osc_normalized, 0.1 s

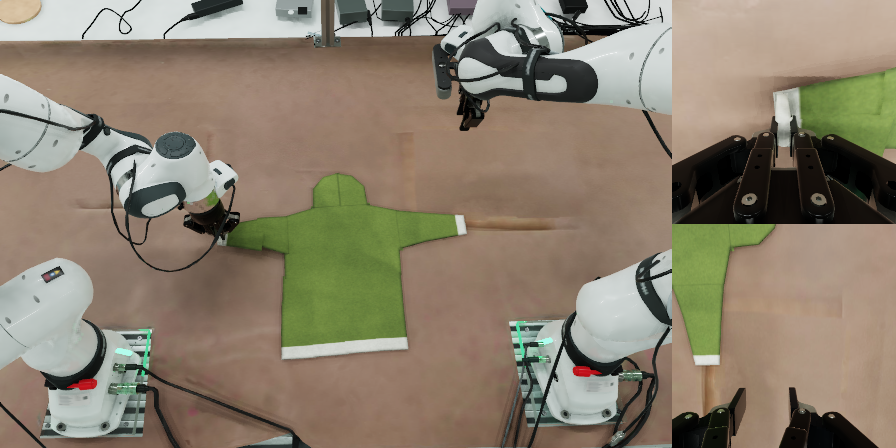R 482 -304 231, -1 0 -100, 100 -2 -1, 43. L 296 278 35, -4 -4 -100, 1 -100 4, 12. Camera -233 20 1125, 45 -2 -89, -3 -100 1

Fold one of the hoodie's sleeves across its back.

[0.000, 0.000, 0.000, 0.000, 0.000, 0.000, 0.03, 0.002, -0.010, 0.083, 0.033, -0.006, 0.001, 0.99]
